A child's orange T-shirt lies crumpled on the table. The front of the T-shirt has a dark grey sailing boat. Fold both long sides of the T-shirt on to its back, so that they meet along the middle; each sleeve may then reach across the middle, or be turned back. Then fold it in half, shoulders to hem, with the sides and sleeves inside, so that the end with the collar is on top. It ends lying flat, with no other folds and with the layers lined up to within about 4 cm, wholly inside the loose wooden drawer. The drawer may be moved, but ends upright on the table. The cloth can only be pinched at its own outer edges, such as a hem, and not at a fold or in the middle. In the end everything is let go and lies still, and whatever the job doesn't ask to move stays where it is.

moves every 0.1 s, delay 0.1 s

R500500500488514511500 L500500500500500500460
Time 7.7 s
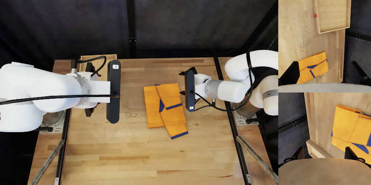C564 R552700358446567551509565424089e676606330 L463645322508588547503452588089e355609303

R500500500477529522500 L500500500500500500460
R500500501475532524500 L500500500500500500469
R500500499475532524500 L500500500500500500489
R500500500475532524500
R500500500475531524500
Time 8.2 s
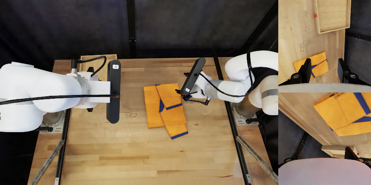C564 R552700358446567551446519418089e676606327 L463645322508588547503452588050e355609303

R501500500486517514500
R501500500498503503500
hold
hold
hold
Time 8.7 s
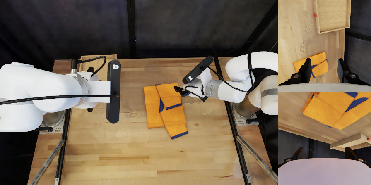C564 R552700358446567551429495430089e676606325 L463645322508588547503452588050e355609303

R499498500499502501500e500500501
R497492500496505504500e504501501
R495482499492509509500e509504501
R494473499489514514500e515506501
R493466497485518518500e518508503
R493461494481521521500e521510505
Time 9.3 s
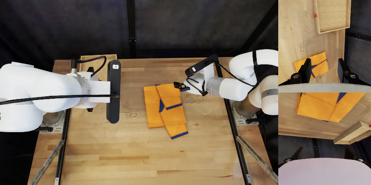C564 R551693358445566551419474447089e681608326 L463645322508588547503452588050e355609303

R495456491477522522500e524512506
R498454487474523523500e527514508
R501453484470524524500e528516510
R503454480467523524500e528518513
R507454477465522522500e527519515
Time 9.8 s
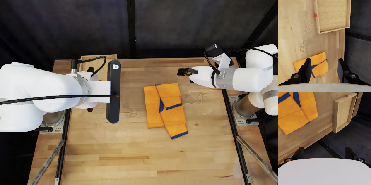C564 R551672352440567544429430510089e693615330 L463645322508588547503452588050e355609303

R510457473462521520500e526521517
R512458470461519518500e524521518
R514461469461516514500e522522519
R516463468462513511500e519521519
R517465469464511509500e517521519
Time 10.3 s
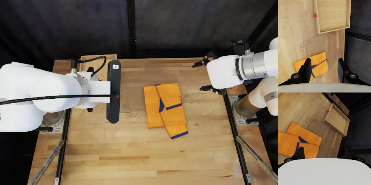C564 R557653337432571518467448579089e705625339 L463645322508588547503452588050e355609303

R518468470468509506500e514519518
R517472473472506504500e511517516
R515476478477504503500e508514513
R512483485483502501500e506511510
R507489491491501501500e503506506
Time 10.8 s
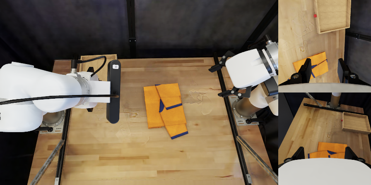C564 R566639323427568490482495598089e711633346 L463645322508588547503452588050e355609303

R503495497497501501500e501503503
R501498499
hold
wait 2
L502500499499501500500e502499502
L510501498497504501500e507495507
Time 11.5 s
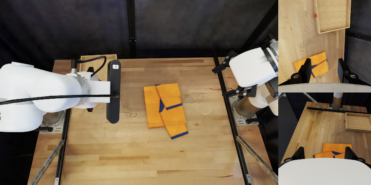C564 R567637322427567488483500599089e712635348 L463645322508588547503452588050e355609303

L520503496494509502500e515491514
L529505494490512504500e523487520
L538507492488515504500e532485525
L547511492487517504500e539486529
L552518491486518505500e547489529
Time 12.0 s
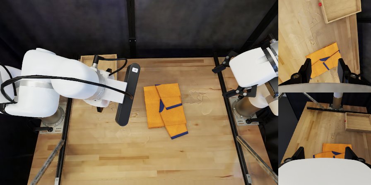C564 R567637322427567488483500599089e712635348 L477647318512594531525467591050e366603312

L558526490486519505500e555493528
L561534490487519505500e561499525
L562544489488519505500e565505520
L562554489490518505500e568513514
L559563490493516505500e568520508
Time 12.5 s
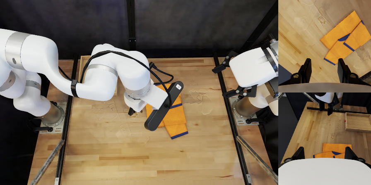C564 R567637322427567488483500599089e712635348 L508664312510599505560490580050e395603324

L554569488495516504500e565526502
L547574487497516504500e560531496
L540577488499515504500e554535491
L533575489500514503500e547536488
L525570491502513502500e538535486
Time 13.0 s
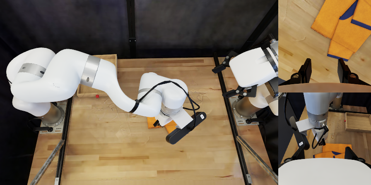C564 R567637322427567488483500599089e712635348 L533701306503600496581500558050e425616323

L519562493503512502500e531532486
L513551494503510502500e524528488
L509536496502507501500e516521491
L505521498501504500500e508512494
L503508500e503505497
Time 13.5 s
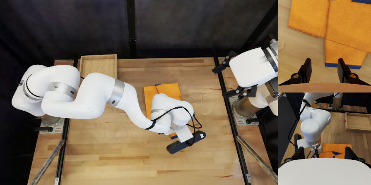C564 R567637322427567488483500599089e712635348 L540727302500600499591500542050e439630318

hold
hold
hold
hold
L500512500e503504499
L500533500e508512499
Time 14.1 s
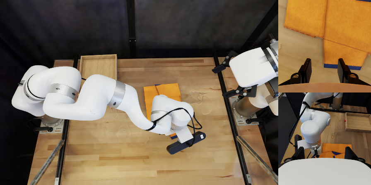C564 R567637322427567488483500599089e712635348 L541729302501600499591500541050e440631317

L497540500e509514499
L495524500e505508500
L499505500
hold
hold
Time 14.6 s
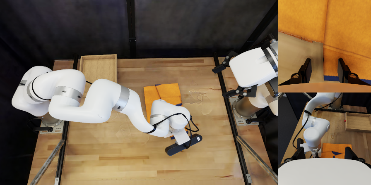C564 R567637322427567488483500599089e712635348 L541739302500600500591500541050e442635317

hold
hold
L500500500500500500460
L500500500500500500460
L500500500500500500461
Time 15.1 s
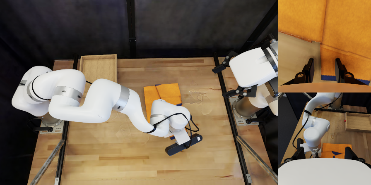C564 R567637322427567488483500599089e712635348 L541739302501600499591500541030e442635317

L499502500500500501479
L498502500500500501490
L499502500500500500490
L499501500500500500490
hold
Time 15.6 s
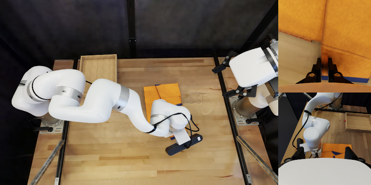C564 R567637322427567488483500599089e712635348 L541739302501600499591500541012e442635317

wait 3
L498498500501501500490e499499499
L497490500501505500490e496494500
L495479499500510500490e492488500
L496466498500514499490e487482500
L493457499501518498490e482476501
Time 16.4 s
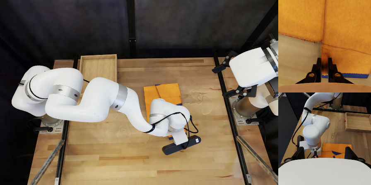C564 R567637322427567488483500599089e712635348 L539734302500600500595500531012e439631317

L489451499502521498490e477473501
L485447498502524498490e474471502
L482444498502526498490e470471502
L478444500502526499490e467471503
L476445501502526499490e465473504
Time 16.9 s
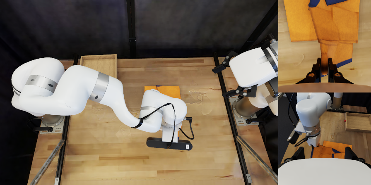C564 R567637322427567488483500599089e712635348 L531710301502600503599498487012e427618318

L474447502502526499490e464475505
L473450503503525499490e463477505
L473455503503524498490e464481506
L474461503502522499490e466484506
L475467504502518500490e470488505
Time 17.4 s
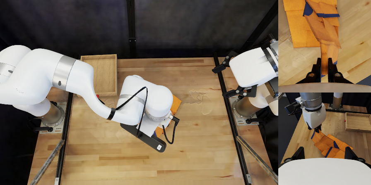C564 R567637322427567488483500599089e712635348 L517685303505600506581499442012e410607320

L480474503502515499490e475491504
L485480502501511499490e481493504
L491488502500506500490e489496502
L497494501e495499501
L500497501
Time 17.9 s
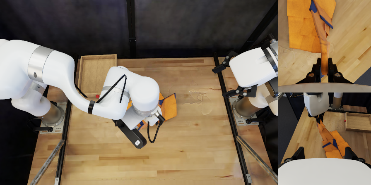C564 R567637322427567488483500599089e712635348 L509676304506600507567501426012e400603322

L501497500
L501497500
L501497500
L500497500
L500498500
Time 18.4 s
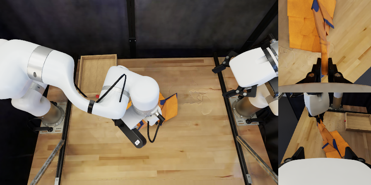C564 R567637322427567488483500599089e712635348 L509676304507600507567501426012e400603322

hold
hold
hold
hold
hold
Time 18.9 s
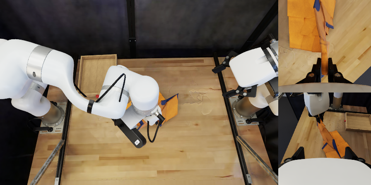C564 R567637322427567488483500599089e712635348 L509676304507600507567501426012e400603322

hold
L500498499e500500500
L500492499501503500490e499500500
L501483499501507500490e498500500
L501473498500510499490e497499500
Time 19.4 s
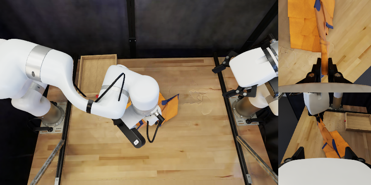C564 R567637322427567488483500599089e712635348 L509674304506599508566502425012e400603322

L500465497500513499490e496499500
L498458497501516499490e496499500
L496453497501518499490e496499500
L493447497501519498490e495499501
L490444498501521498490e495499501
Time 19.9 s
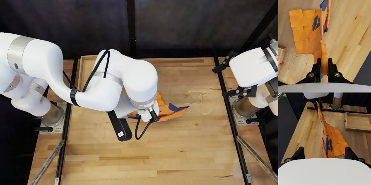C564 R567637322427567488483500599089e712635348 L506654303508599507539504408012e398603322

L486441498501523498490e495499500
L482440499501523498490e495499500
L477440499501524498490e495499500
L474442501501524498490e495499500
L470444502502524498490e495499501
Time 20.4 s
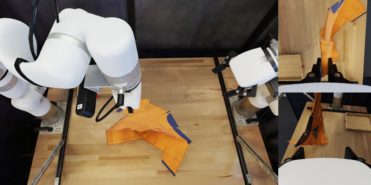C564 R567637322427567488483500599089e712635348 L495626303511599505495506400012e395602322

L468447503502524497490e495499501
L466451502501523497490e494499501
L464456504501522498490e495499501
L465461504501521498490e496499500
L466466504501518498490e496499500
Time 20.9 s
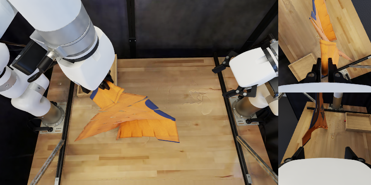C564 R567637322427567488483500599089e712635348 L479604305514599504456509411012e393602322

L469471504501516498490e496499501
L473477504501514498490e496499501
L478482503501512498490e495499501
L483488502501508498490e496499501
L491493501500504499490e497500501
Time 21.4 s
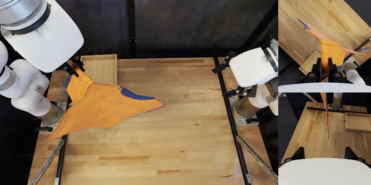C564 R567637322427567488483500599089e712635348 L462590307517599501431513429012e392601323

L496498501e500500500
hold
hold
hold
hold
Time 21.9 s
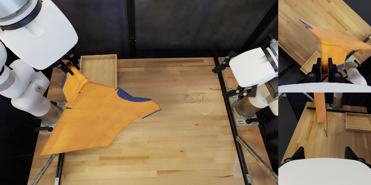C564 R567637322427567488483500599089e712635348 L461589307517599501429513431012e391601323

hold
hold
hold
hold
hold
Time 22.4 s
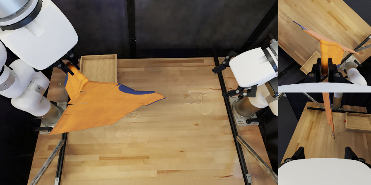C564 R567637322427567488483500599089e712635348 L461589307517599501429513431012e391601323

hold
hold
hold
hold
hold
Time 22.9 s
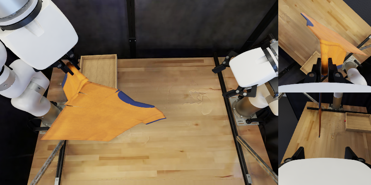C564 R567637322427567488483500599089e712635348 L461589307517599501429513431012e391601323

hold
hold
hold
hold
hold
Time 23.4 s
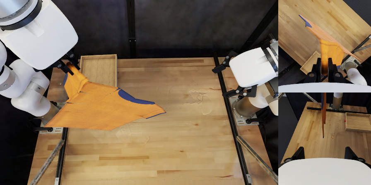C564 R567637322427567488483500599089e712635348 L461589307517599501429513431012e391601323

hold
hold
hold
hold
hold
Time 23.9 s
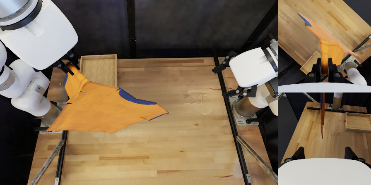C564 R567637322427567488483500599089e712635348 L461589307517599501429513431012e391601323

hold
hold
hold
hold
hold
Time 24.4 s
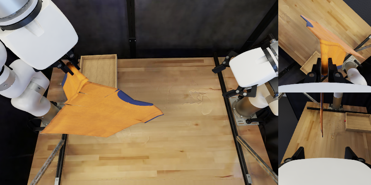C564 R567637322427567488483500599089e712635348 L461589307517599501429513431012e391601323

hold
hold
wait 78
R496502499e498497500
R486507498e492488499
R474516497e484478497
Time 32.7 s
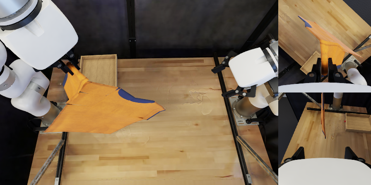C564 R565637321426566487483500599089e710633347 L461589307517599501429513431012e391601323

R464527496e476469494
R458537496e468464492
R457545497500501498500e462462492
R460550497500502497500e458464491
R465553498501501497500e455467491
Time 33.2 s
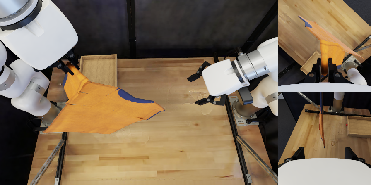C564 R545651319425565488484500599089e697618345 L461589307517599501429513431012e391601323

R471551498e456473492
R479547500e461479493
R487537501500501498500e470486494
R493524500e481492497
R498511500e492497499
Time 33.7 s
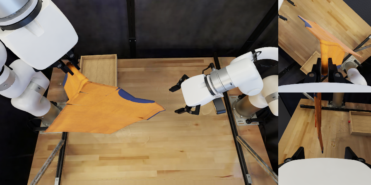C564 R533671319426566489485500599089e678606341 L461589307517599501429513431012e391601323

R500503501
hold
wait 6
R493506499e488496498
R477519496e463488493
R467532495e443485490
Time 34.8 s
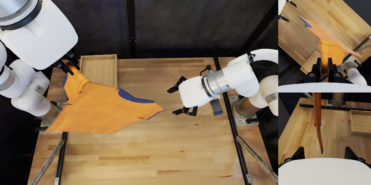C564 R530674318426566489485500599089e674605340 L461589307517599501429513431012e391601323

R473531495e450490492
R488517498e476496497
R496503500
R499499500
hold
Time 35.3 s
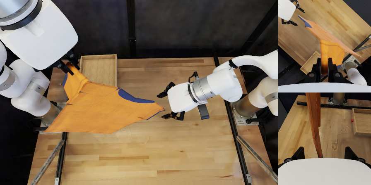C564 R522683317426567489485500599089e658601338 L461589307517599501429513431012e391601323

hold
hold
hold
R500500500500500500460
R500500500500500500460
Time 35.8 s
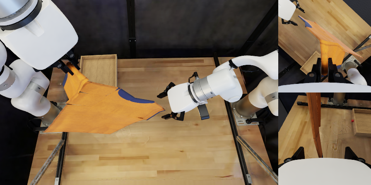C564 R522683317426567489485500599089e658601338 L461589307517599501429513431012e391601323

R500500500500500500460
R500500500500500500460
R500500500500500500460
R500500500500500500464
R500500500500500500480
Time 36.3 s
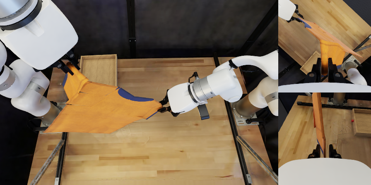C564 R522683317426567489485500599020e658601338 L461589307517599501429513431012e391601323

R500500500500500500489
R500500500500500500489
R500500500500500500489
hold
hold
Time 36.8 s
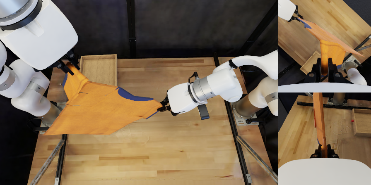C564 R522683317426567489485500599012e658601338 L461589307517599501429513431012e391601323

hold
hold
hold
hold
hold
hold
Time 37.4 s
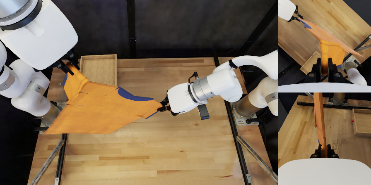C564 R522683317426567489485500599012e658601338 L461589307517599501429513431012e391601323

hold
hold
hold
hold
hold
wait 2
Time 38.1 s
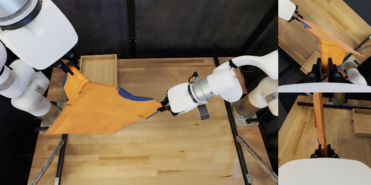C564 R522683317426567489485500599012e658601338 L461589307517599501429513431012e392601323

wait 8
R503497496499500498490 L500500495499499501490
R506495491499500497490 L500501491498498503490
R505490488499499498490 L501502488497498503490
R506492488499499498490 L502501488497498503490
R506491488498499498490 L500501489497498503490
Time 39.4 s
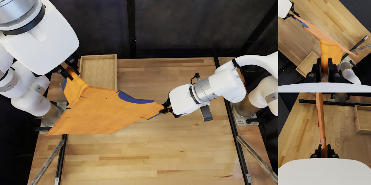C564 R524682314429570488485502599012e661602338 L460590303513599498431507428012e397602321

R507492488498499498490 L504501488497497502490e523508493
R506491488498500498490 L500501490497497503490
R505493491 L502501492498499502490
R505493490499499499490 L501500493498498503490
R506494490499499497490 L500502490497498502490
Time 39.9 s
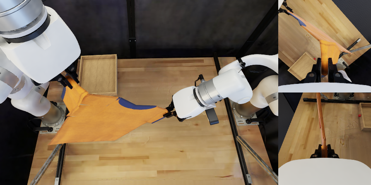C564 R528679308432572486484505599012e665602339 L461591298509599493434501425012e406605318

R503494493 L501502494
R500495497 L500501498
hold
hold
hold
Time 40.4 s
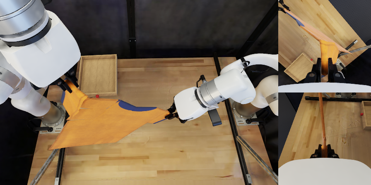C564 R529677306434574485484506598012e666603340 L461592296507599491435498424012e406606318

hold
hold
hold
hold
hold
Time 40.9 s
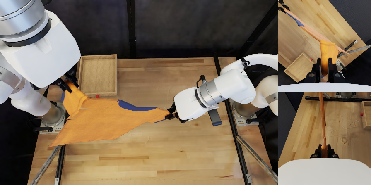C564 R529677306434574485484506598012e666603340 L460592296507599492435498424012e406606318

hold
hold
hold
hold
hold
